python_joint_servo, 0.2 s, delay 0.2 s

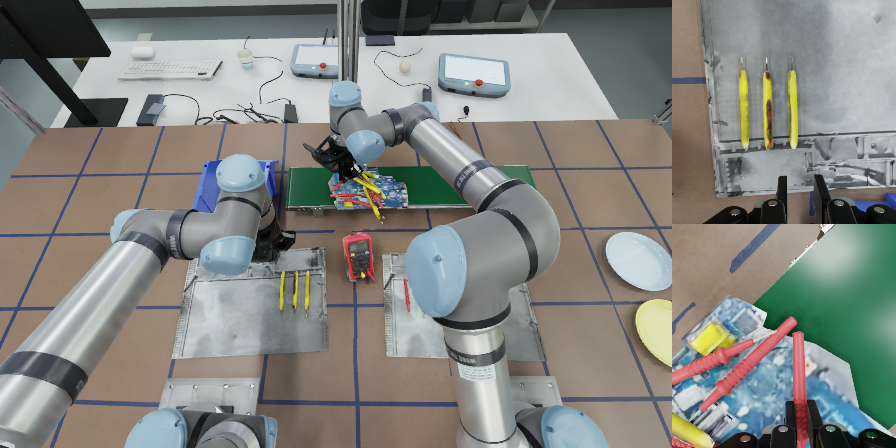R joints 110 -45 61 -105 -89 243, 685 24 103, -1 0 -100, 67 74 0, 11. L joints -94 -83 -120 -68 90 175, 396 205 182, -1 0 -100, 0 100 0, 22. Camera 48 39 930, 50 1 -87, -1 -100 -1
right.servo_j([1.923, -0.790, 1.060, -1.840, -1.559, 4.235])
right.gripper.move(0.011)
left.servo_j([-1.647, -1.441, -2.089, -1.195, 1.579, 3.061])
left.gripper.move(0.022)

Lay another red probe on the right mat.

right.servo_j([1.900, -1.010, 1.237, -1.800, -1.567, 3.836])
right.gripper.move(0.000)
left.servo_j([-1.649, -1.447, -2.084, -1.194, 1.578, 3.052])
